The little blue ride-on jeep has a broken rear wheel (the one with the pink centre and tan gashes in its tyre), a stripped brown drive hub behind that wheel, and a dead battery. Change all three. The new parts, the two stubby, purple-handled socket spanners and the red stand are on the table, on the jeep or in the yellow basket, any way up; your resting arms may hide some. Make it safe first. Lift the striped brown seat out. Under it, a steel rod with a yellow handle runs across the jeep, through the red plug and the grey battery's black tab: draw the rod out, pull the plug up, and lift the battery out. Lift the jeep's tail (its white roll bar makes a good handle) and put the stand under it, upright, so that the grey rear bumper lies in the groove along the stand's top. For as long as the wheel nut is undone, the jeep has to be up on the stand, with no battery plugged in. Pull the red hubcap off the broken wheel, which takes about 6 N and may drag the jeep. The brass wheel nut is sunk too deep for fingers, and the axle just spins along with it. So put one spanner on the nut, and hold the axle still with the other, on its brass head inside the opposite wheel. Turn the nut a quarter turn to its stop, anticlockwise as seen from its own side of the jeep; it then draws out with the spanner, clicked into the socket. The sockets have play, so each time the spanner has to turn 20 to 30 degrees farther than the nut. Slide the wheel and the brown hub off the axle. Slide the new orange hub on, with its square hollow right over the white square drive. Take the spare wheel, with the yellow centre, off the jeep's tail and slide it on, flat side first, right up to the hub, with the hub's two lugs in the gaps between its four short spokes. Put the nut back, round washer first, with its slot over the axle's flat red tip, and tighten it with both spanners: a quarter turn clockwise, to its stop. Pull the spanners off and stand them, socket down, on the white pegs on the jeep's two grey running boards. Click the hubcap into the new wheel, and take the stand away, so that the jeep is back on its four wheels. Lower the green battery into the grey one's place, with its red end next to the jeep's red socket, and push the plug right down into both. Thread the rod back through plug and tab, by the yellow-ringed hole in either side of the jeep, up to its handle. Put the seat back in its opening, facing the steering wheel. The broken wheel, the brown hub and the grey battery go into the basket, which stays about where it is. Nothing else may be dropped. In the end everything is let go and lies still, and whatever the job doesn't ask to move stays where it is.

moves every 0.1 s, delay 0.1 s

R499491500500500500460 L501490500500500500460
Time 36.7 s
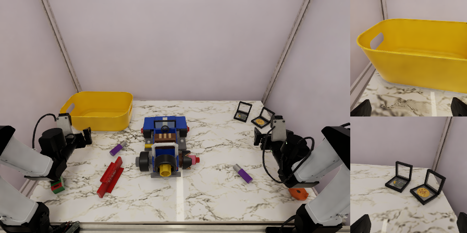C540 R602630391505509599599487496095 L393635387486524596599496515095

R499481500500499500460 L501481500499501501460
R494474499499497499460 L505474499497503502460
R489470499499495498470 L508469501497506504474
R481478500495492497476 L513477502493509506480
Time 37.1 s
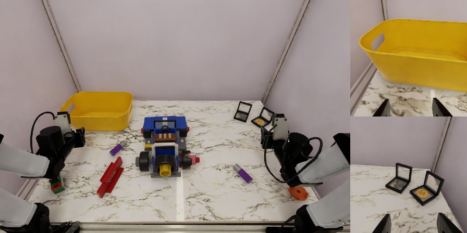C540 R601623389505508600599487496036 L393629386486525596599497515037

R474487499491489495490 L518490500488512507493
R467493497489486494500 L523498498485515509500
R465494496488485493500 L527498497485518509500
R462495494488483492500 L532496496485521510500
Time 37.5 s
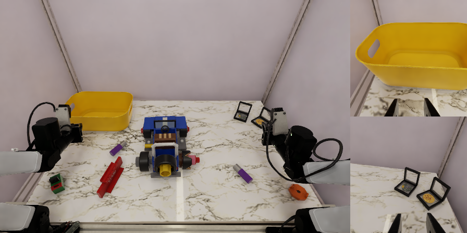C540 R595619388497514599599484506027 L396626386492533594600503508030

R459495493488481492500 L534495495485523510500
R455494491488479491500 L537496494484525510500
R451494489487477491500 L538497492484526509500
R449494488487476490500 L539498491484527509500
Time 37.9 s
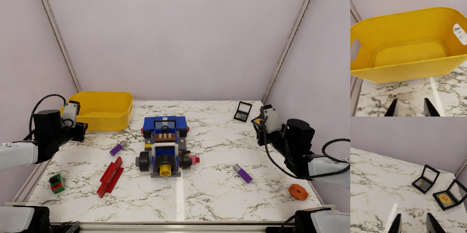C540 R584618386481525595595480524027 L403625385505546589599511489030

R448494486488475490500 L539499490485527508500
R463497489491481493500 L531500491489521506500
R463497488491481493500 L531503491489522505500
R460496487491480493500 L532505490488523505500
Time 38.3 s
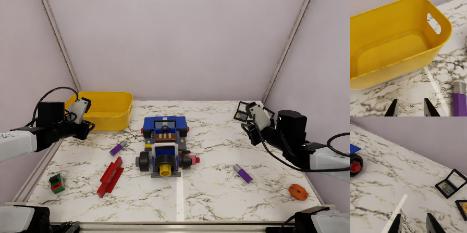C540 R570617383463538585585477547027 L411625383519559579593515467030

R464494490494483494500 L528501493491520503500
R460494490494481494500 L531497493491522503500
R460497488492480494500 L532499491490524502500
R466496491494483495500 L529498493492520502500
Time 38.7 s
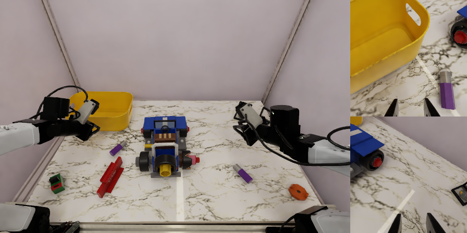C540 R559617380452547574574476563027 L417625383529568568586514450030

R462493489494480496500 L531499491492522501500
R460495487493479495500 L533500488491524500500
R464495489494482496500 L529498491493521500500
R460494487494480496500 L531497491492522499500
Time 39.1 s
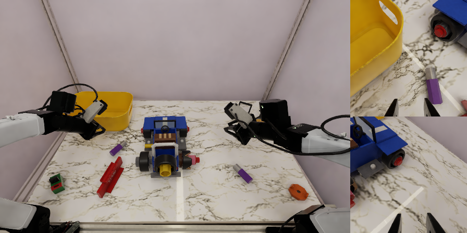C540 R548616378443555561561479576027 L424626382538573556576510435030

R459495484494479496500 L533498488492524498500
R464495487495482496500 L530497490493521498500
R460494486494480497500 L532498489492523497500
R459495484493479496500 L533499486491524496500
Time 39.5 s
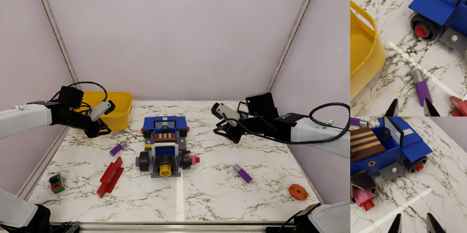C540 R540616375437560549549481585027 L429627381545577545566506425030

R464494487494481497500 L531497488493521496500
R460495484493479497500 L533498486492522494500
R460497481492479497500 L534498484491524493500
R464496483493481498500 L531496487493521493500
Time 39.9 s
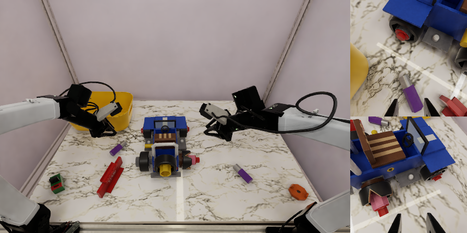C540 R528616372432566532531486594027 L437628380553579529550498414030

R461495481493480498500 L534496486492523492500
R464496481493481498500 L534496482491523491500
R469494484494484499500 L531494485492520492500
R471495483494485499500 L531495484492520491500
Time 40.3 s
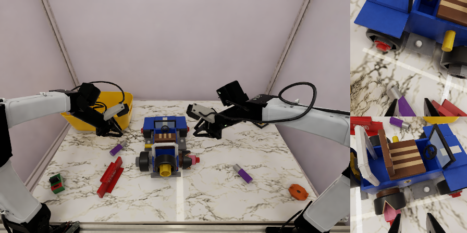C540 R516616370430569517515491598027 L444630380560579514534490407030

R477496483494486499500 L529495482492519491500
R479494486495488500500 L527493484493518490500
R481494486495489500500 L526493485493516490500
R485495487495490500500 L523492484493514491500
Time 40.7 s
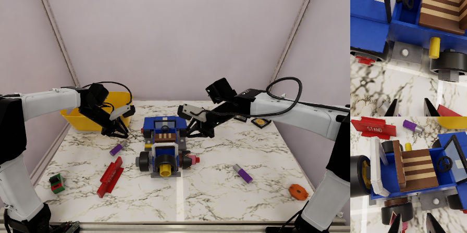C540 R511616368430571508507495600027 L449631378564577502521484404030

R486494488496491501500 L522491486494513491500
R488495489497492501500 L519491487494511492500
R490495489497493501500 L518491487494510492500
R490494490498494501500 L518491487494509492500
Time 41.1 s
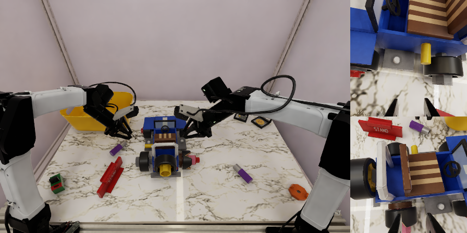C540 R509616367430572504503497600027 L453631378566575495514481403030

R490493491498494502500 L518491487495509492500
R491494491498495502500 L517491488495509492500
R492494492498495502500 L515491489495508492500
R493494492499496502500 L513491490496506493500
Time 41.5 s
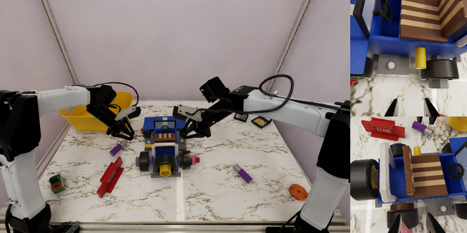C540 R508616366431572502501498600027 L455631377568573489507478403030

R493494493499496502500 L511491490496505493500
R493494493499496502500 L510490490496504494500
R494494493499496502500 L510490490496504494500
R494494493499496502500 L510491491496504495500
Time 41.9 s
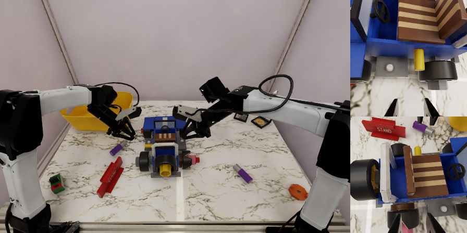C540 R508616366431572502501498600027 L456631376568572488506477403030

R494494493499496502500 L510490492497504495500
R494494493499496502500 L510491492497503495500
R494494493499496502500 L509491492497503495500
R494494494499496501500 L509492492497503495500
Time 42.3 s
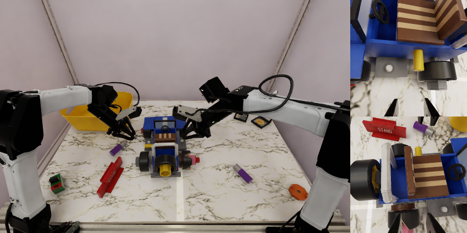C540 R507616365430572501499498600027 L456631376568572487506477403030

R495496496 L509492492497503495500
R498499498 L509492492497503495500
R500502498 L509492492497503495500
R501502499 L509492492497503495500
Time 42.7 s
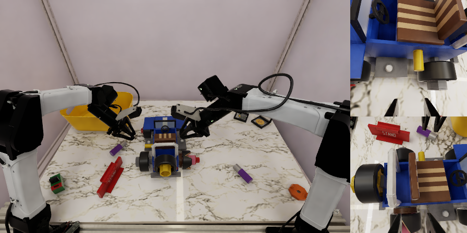C540 R506614364430571499497498600027 L456631376568572487505477403030

L508492493497503495500
L505494495498502496500
L503496497499501497500
L501499498
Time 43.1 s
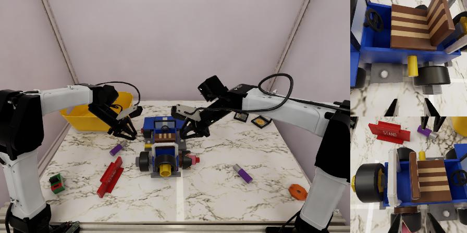C540 R506614364430571499497499600027 L458629375571569484503475403030

hold
hold
hold
hold
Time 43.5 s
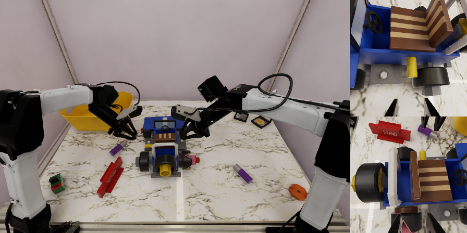C540 R506615364430571498497499600027 L458629375571568484502475403030

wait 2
R494505501
R489511502500499501500
R484516503500498501500
R480517505
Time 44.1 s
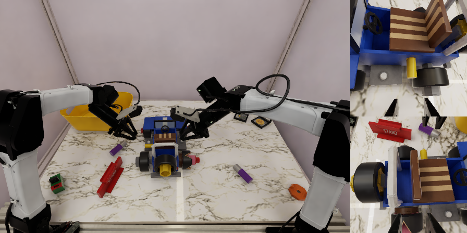C540 R505618364431572497496501600026 L458629375571568484502475403030

R480514505501498502500
R481510505502498503500
R485502505502499503500
R486500505503500503500
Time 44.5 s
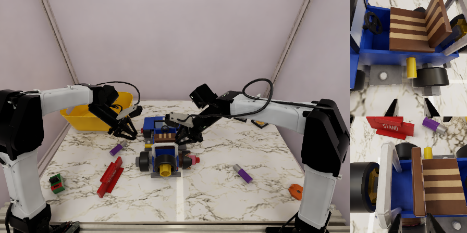C540 R501624364432573494493502600026 L458629374571568484502475403030

R487499504503500503500
R487500503502500503500
R488502503502500503500
R488502504502501502500
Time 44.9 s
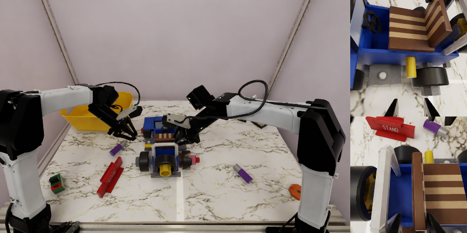C540 R498625364431572493492501600026 L458629374571568484502475403030

R489501504502501502500
R490500503502502502500
R492500503501502502500
R493499503501502502500
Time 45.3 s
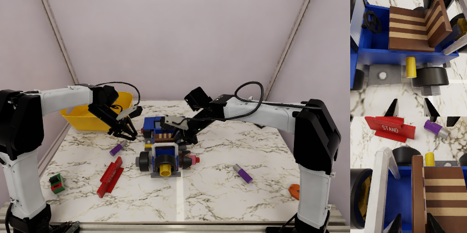C540 R497626364430572494491500600026 L458629374571568484502475403030

R495499503
R496500503
R496499502
R496499502
R496499502
R496499502
R496499502
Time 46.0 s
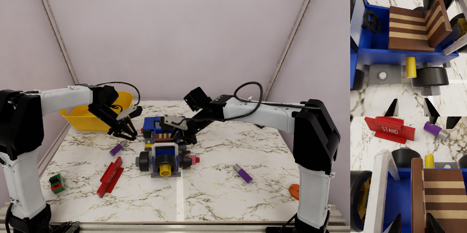C540 R496626365430571494491500600026 L458629374571568484502475403030

R497500502
R499500502
R500501502
R500501502
